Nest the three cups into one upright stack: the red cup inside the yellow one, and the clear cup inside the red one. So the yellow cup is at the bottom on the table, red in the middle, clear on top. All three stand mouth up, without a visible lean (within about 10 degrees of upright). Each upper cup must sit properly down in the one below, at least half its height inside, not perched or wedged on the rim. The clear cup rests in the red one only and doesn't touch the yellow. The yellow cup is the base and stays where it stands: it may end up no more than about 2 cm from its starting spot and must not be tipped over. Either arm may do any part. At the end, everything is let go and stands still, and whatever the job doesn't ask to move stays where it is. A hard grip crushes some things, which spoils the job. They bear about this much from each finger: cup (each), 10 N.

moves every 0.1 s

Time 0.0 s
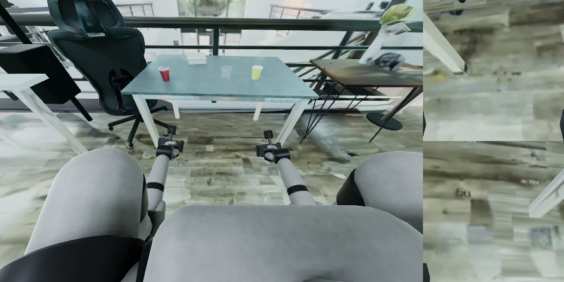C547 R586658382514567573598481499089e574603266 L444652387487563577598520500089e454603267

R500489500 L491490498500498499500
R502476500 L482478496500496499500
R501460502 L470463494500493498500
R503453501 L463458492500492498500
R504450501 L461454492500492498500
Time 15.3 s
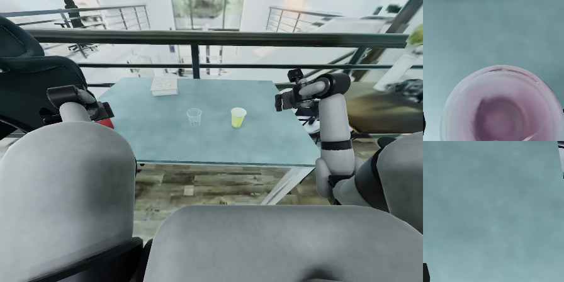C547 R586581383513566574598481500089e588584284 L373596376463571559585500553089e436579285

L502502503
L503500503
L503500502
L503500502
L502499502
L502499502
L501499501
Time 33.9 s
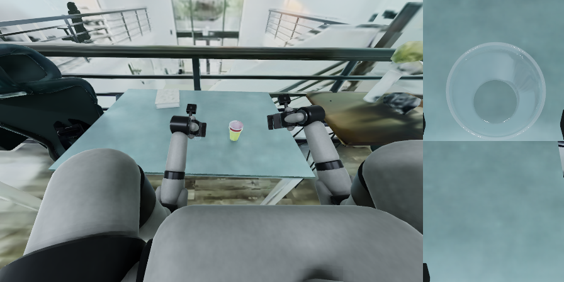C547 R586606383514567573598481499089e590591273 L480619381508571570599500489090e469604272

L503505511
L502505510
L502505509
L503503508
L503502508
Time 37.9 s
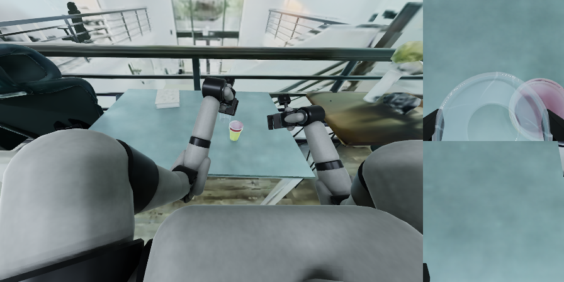C547 R586606383514567573598481499089e590591273 L520591387527571565592499462065e482589292

L522494499500503500500
L517497500500502500500
L516501500501502501500
L518502499501503501500
L514502500
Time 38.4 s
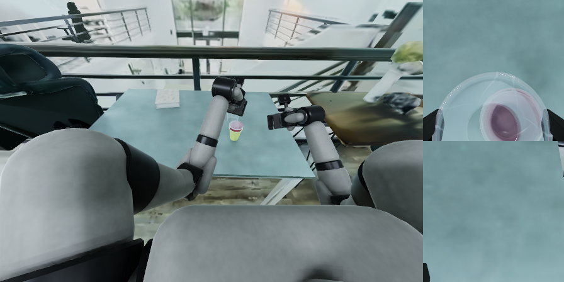C547 R586606383514567573598481499089e590591273 L530592387531571563590499457065e486587293

L511501500
L511500499500501500500
L510500499
L509501499500502500500
L509500499
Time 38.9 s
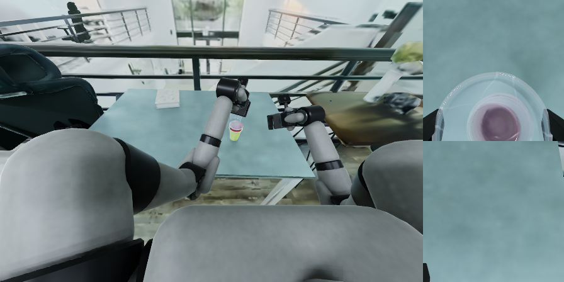C547 R586606383514567573598481499089e590591273 L534592387532571563590499456065e487586293

L509500499
L507500499
L504498500
L501499500
hold
L501498500
L501498500
L502498500
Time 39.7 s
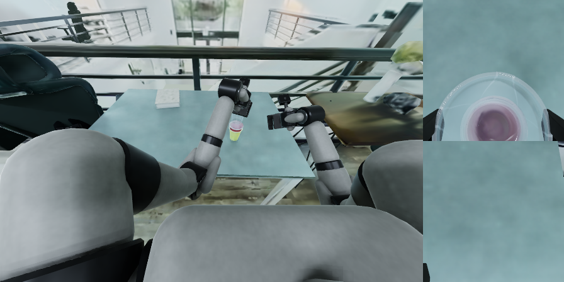C547 R586606383514567573598481499089e590591273 L536593387532571563589499455065e488586293

L501499499
hold
hold
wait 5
L500505500
L499511501
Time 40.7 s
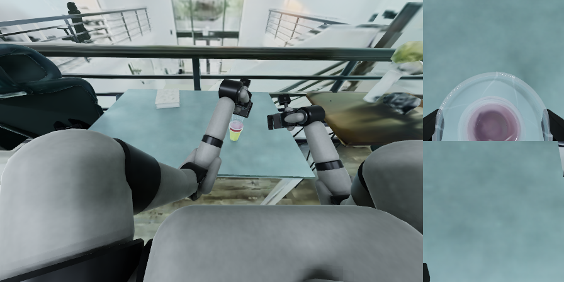C547 R586606383514567573598481499089e590591273 L537593386533570563589499455065e488587293

L499519501
L498525500
L499520498
L499515499
L501511500
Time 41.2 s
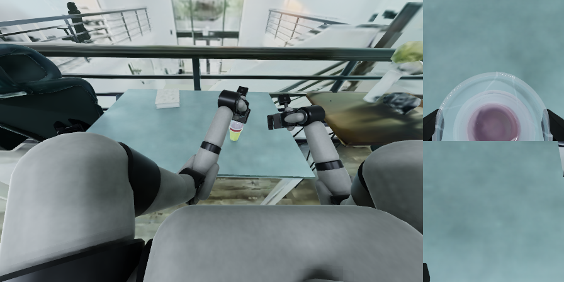C547 R586606383514567573598481499089e590591273 L536602387532570563589499455065e487590290

L501512500
L500511500
L499509500
L500507500
L500508499
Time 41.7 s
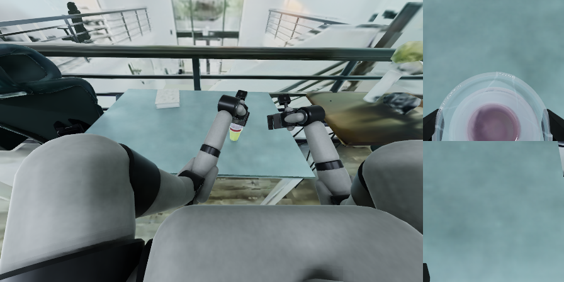C547 R586606383514567573598481499089e590591273 L536606387532570563589500455065e486591289

L501509499
L501509500
L501506500
L500502499
hold
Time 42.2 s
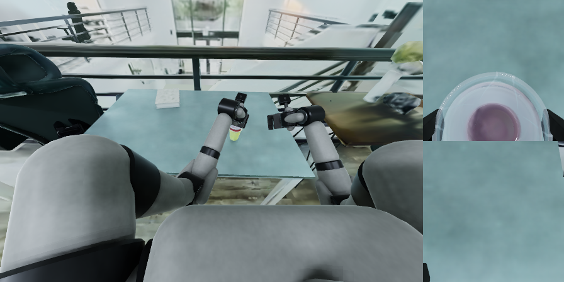C547 R586606383514567573598481499089e590591273 L536609387532571563590500456065e486592288

hold
hold
hold
hold
hold
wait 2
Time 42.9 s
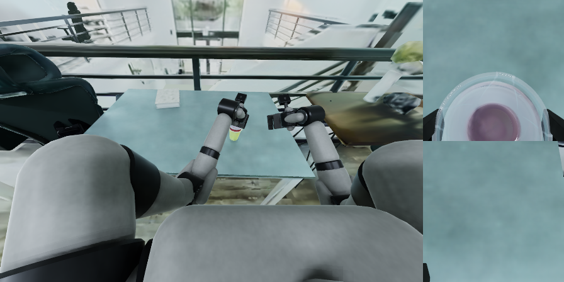C547 R586606383514567573598481499089e590591273 L536609387532571563589499455065e485592288

L500499500500500500526
L500499500500500500526
L501499500500500500514
hold
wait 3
L497491494502500499500
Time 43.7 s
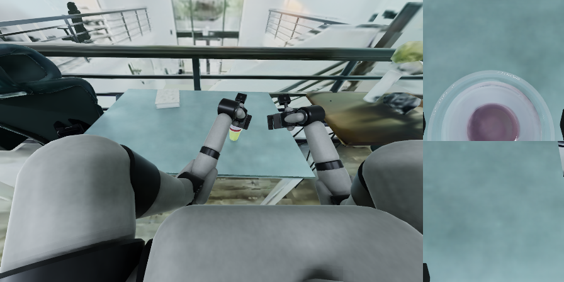C547 R586606383514567573598481499089e590591273 L536608386533570563589499455090e485592287

L493484487503500498500
L488478478504500498500
L484479473505500498500
L488487478503500499500
L491497488501499500500
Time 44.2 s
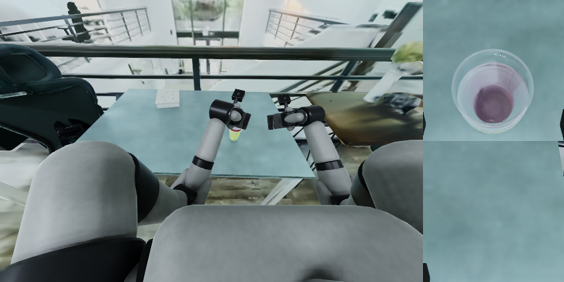C547 R586606383514567573598481499089e590591273 L531599377535564568589499455090e481598281

L496499493
L496496493501500500500
L496495493
L496497493501500500500
L497498494
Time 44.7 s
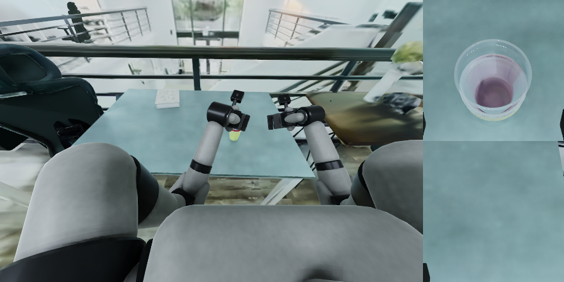C547 R586606383514567573598481499089e590591273 L530598374535563569589500455090e480599279

L498498497
L499499499e504500497
Le504500498
hold
L501497500
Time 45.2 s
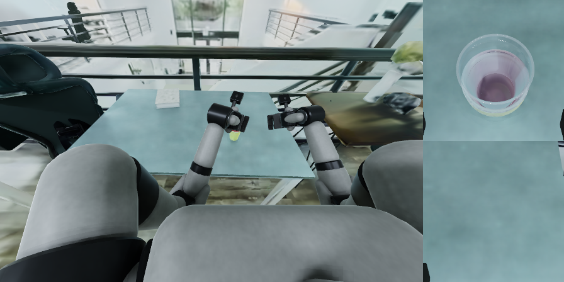C547 R586606383514567573598481499089e590591273 L529598374535563569589500455090e480600278

L500497500
L499497500
L499498500
L499498501
hold
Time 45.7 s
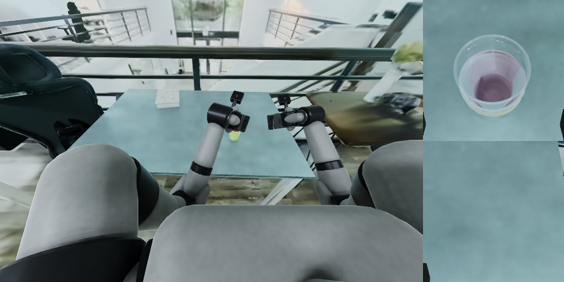C547 R586606383514567573598481499089e590591273 L529598373535563569589500455090e480600278

hold
hold
hold
hold
hold
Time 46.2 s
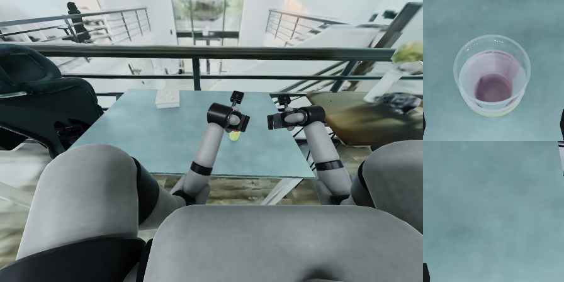C547 R586606383514567573598481499089e590591273 L529598373535563569589500455090e480600278

hold
hold
hold
hold
hold
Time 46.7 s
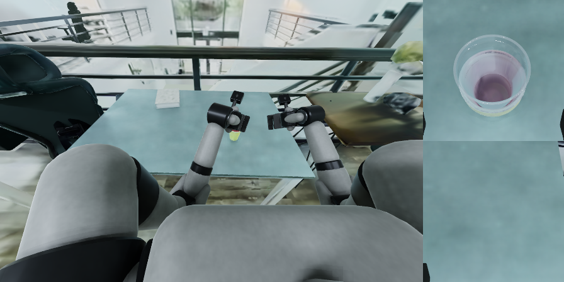C547 R586606383514567573598481499089e590591273 L529598373535563569589500455090e480600278

done
